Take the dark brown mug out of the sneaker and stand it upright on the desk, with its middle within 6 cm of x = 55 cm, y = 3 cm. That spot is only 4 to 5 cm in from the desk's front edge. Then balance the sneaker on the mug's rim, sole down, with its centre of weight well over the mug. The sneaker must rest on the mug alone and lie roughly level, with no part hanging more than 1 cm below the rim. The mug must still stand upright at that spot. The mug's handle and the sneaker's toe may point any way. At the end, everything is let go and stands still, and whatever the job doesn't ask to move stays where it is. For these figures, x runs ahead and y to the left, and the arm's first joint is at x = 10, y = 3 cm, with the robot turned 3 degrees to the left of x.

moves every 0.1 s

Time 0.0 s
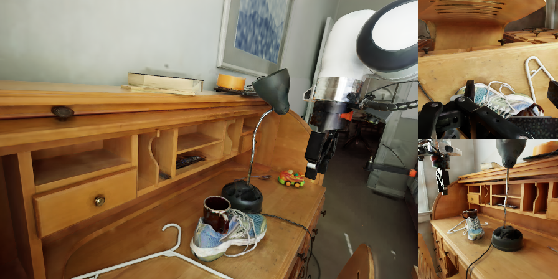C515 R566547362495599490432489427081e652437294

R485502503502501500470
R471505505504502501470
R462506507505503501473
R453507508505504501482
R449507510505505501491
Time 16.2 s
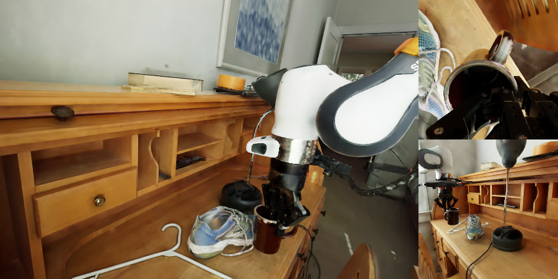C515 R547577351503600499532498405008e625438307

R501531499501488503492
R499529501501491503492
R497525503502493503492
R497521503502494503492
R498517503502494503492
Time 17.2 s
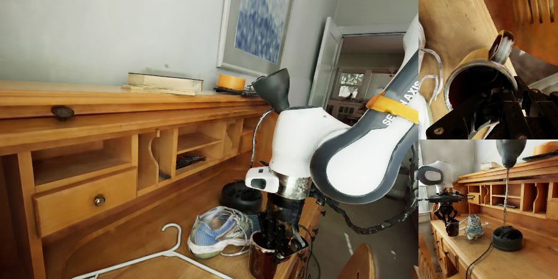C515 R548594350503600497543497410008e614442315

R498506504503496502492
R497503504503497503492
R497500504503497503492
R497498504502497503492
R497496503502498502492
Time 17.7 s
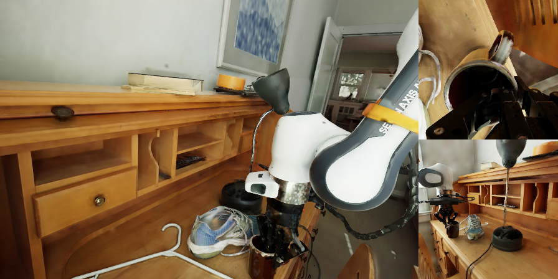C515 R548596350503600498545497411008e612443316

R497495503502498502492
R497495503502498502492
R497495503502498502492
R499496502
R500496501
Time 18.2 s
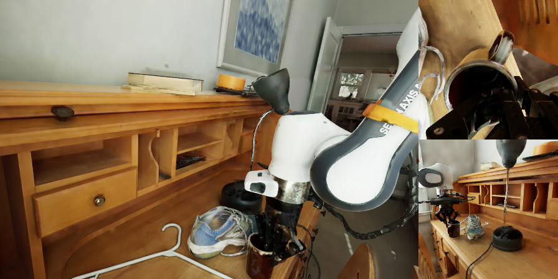C515 R547596351501600499546499411008e612443316

R502497500
R502497499
R502497499
R502498499
R502499499
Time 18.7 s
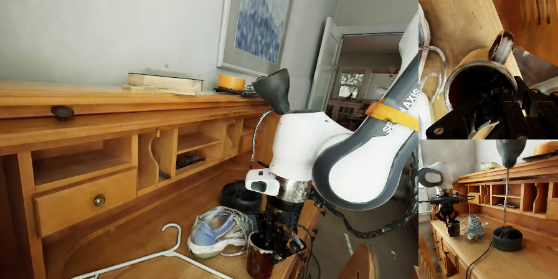C515 R547595351501600500547499412008e613443316

hold
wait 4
R500503501
R500506502
R501507502
R500510502
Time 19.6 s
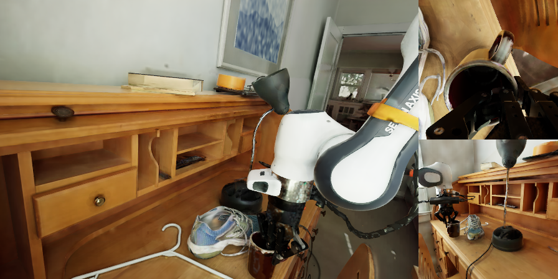C515 R548595351501600500546500411008e613443315

R499513501
R499513501
R498515501
R498516501
R498515501
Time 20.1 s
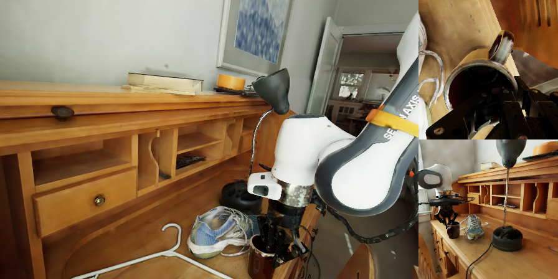C515 R548597351500600500547500412008e612444316

R498515501
R499518501
R500500500500500500492
R500500500
hold
hold
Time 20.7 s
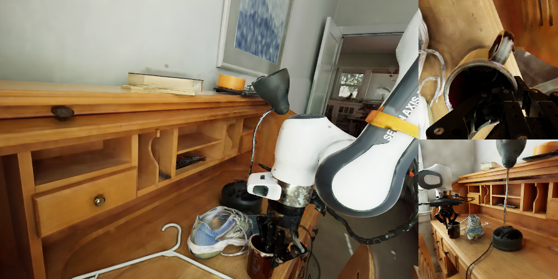C515 R548598351500600500547501412008e612444317

R500500500500500500530
R500500500500500500530
R500500500500500500529
R501502499500500500521
R502503499499500499512
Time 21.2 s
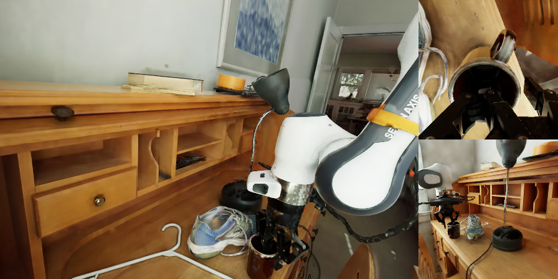C515 R547597352499600501547501412036e612443316

R502504498
R502503499
R501503499
R501503499
R500502500
R500502500
R500502500
R499502500
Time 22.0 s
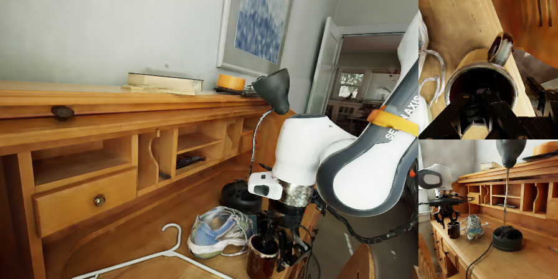C515 R548597351500600500547500412037e612444316

R498488500
R498473500
R495453502
R492436504
R482441511501497502500
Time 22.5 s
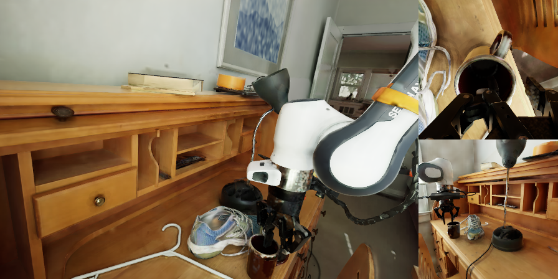C515 R547588353501600500548499412037e617441313

R473454517501494502500
R469471520500493502500
R464487524499492501500
R461497527499492500500
R460503527499493499500
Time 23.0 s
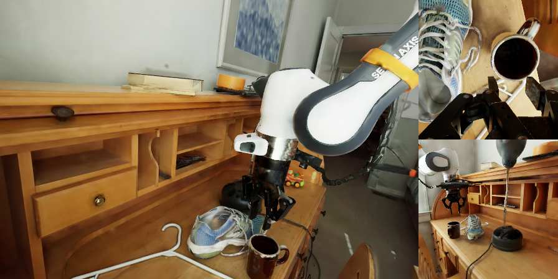C515 R538577360499600501555502417037e619440312

R468505521499495499500
R471506519499495499500
R475504517499495499500
R477502517500495500500
R479501515500496500500
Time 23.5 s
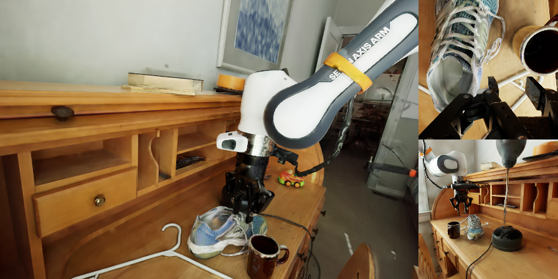C515 R529578366499600500561500420037e612444317

R482501513500497500500
R484500511
R485500509500498499500
R486500509
R486500509500497499500
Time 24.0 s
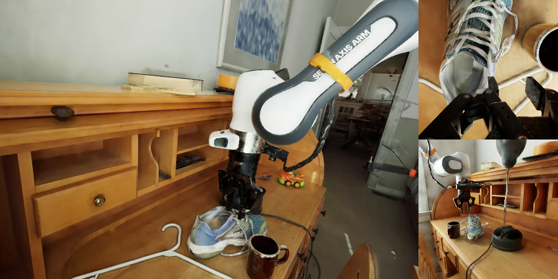C515 R525578369499600500563500422037e609446320

R488501508
R490501507
R493501505
R494500504
R495499503
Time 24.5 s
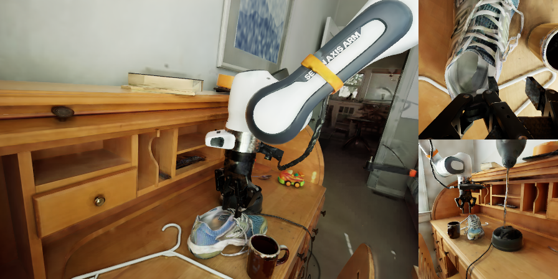C515 R523579371500600499564500423037e607447321

R496499502
R497499502
R498500501
hold
hold
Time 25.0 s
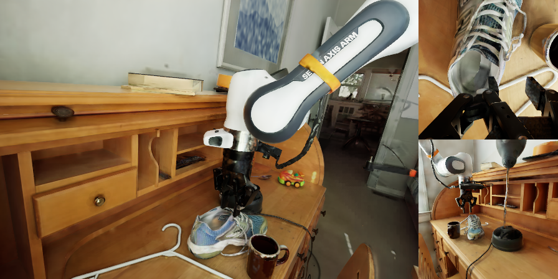C515 R522579372500600500565500424037e607448322

hold
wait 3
R496505500501506500500
R493511499501511500500
R493519499501510500500
R493525500501506501500
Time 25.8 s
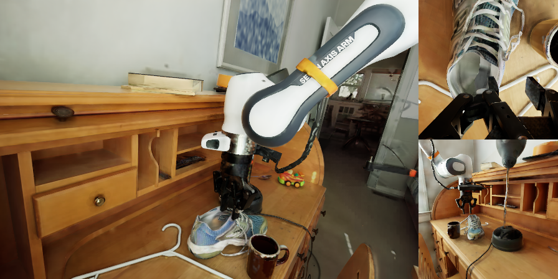C515 R522581371501600499559499419037e605449323

R494529501501503501500
R495529502
R495526503
R495521503
R495513503
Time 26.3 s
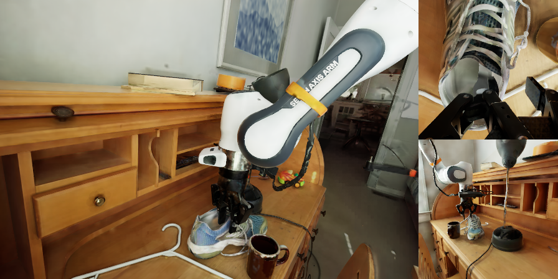C515 R521591371502600499558498419037e601452326

R495510504
R496509504502501502500
R496509503502501502500
R497511503
R497509503
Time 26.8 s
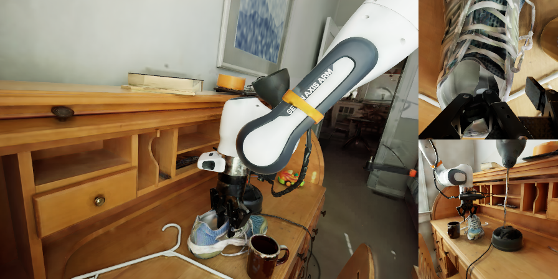C515 R521594371501600499558498419037e599454327

R497508503
R497508503
R497506504502501502485
R497504504502501502485
R497502504502501501489
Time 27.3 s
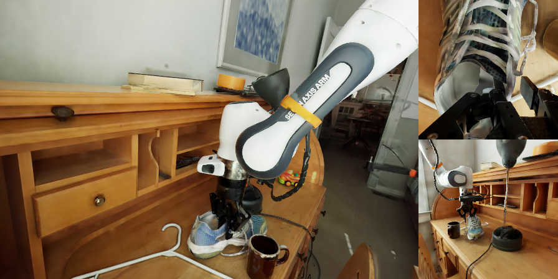C515 R521596371501600499558498419023e598455327

R498501503
R498501503
R498501503
R499501502
hold
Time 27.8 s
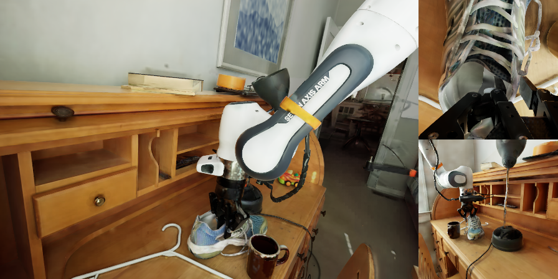C515 R520596371500600500558500418023e598455327

hold
hold
hold
hold
R501500499500500500476
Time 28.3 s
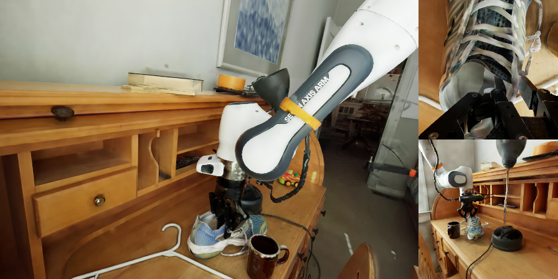C515 R520596372500600501558500418021e597455327

R501500499500500500476
R501500499500500500480
R501500500500500501486
R501500500500500501486
R501500500500500501486
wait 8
R501493500
R501486499
R501472499
R501459499
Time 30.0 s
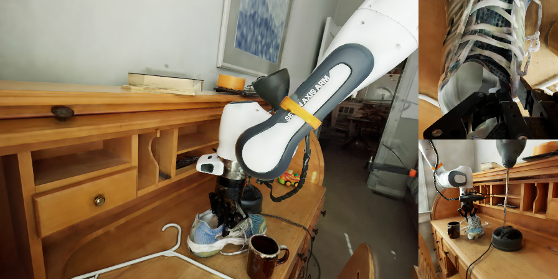C515 R519595372500600501558501418013e598454326

R502441498
R505429497
R508420492
R510417488
R517435475
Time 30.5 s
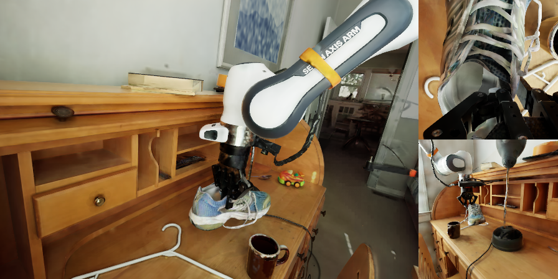C515 R520573373499600503558503418013e608447320

R523455462497500499490
R528473454497500499490
R532486449496501499490
R533491448497501500490
R532492452497501501490
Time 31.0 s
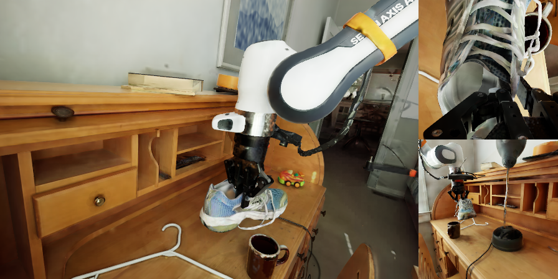C515 R528566360501600502558501419013e617441312

R525491463
R520494469
R516497474
R513500476
R511500478
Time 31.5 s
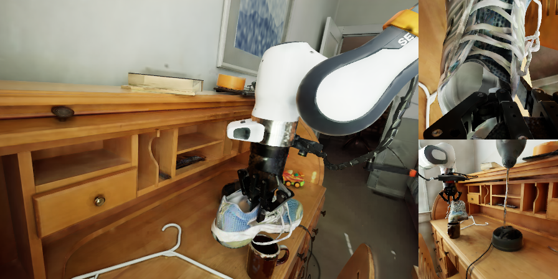C515 R534568351501600502558501419013e623439307

R508499481
R507497483
R505496484
R505495485
R505495485
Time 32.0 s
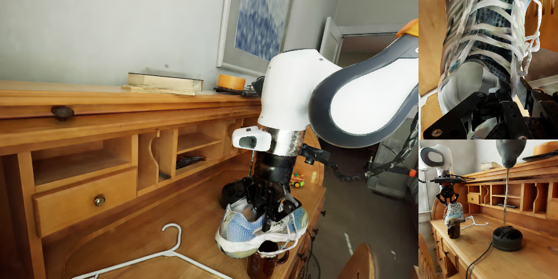C515 R536571348501600502558501419013e624438306

R504494485
R503493487
R501492489
R500491491
R500490492
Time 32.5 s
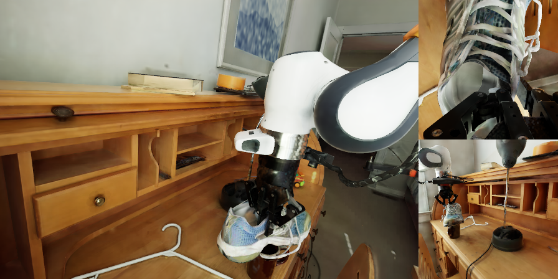C515 R537572346501600502558501419013e625438305

R500490492
R500490492
R501492494
R502494496
R502497498
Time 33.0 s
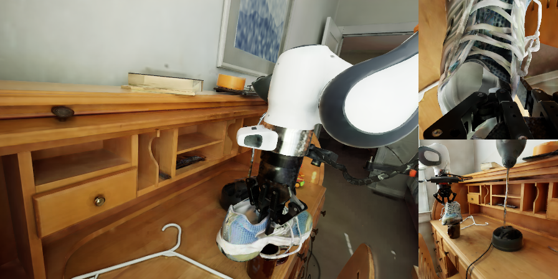C515 R537569344499600501557501418013e627438304

R502499500
hold
R501501501
R501501502
R500501502
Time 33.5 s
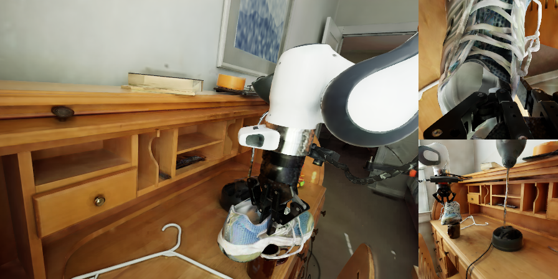C515 R538569344499600501557501418013e627437304

R499501502
R499501502
R498501501
R498500501
R498500500
R498500500
R498500500
R498500501
R498501501
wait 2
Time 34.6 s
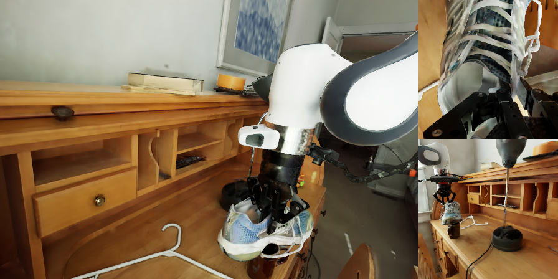C515 R538569344499600500558501418013e627437304

hold
hold
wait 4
R500502500
R500505500
R500506500
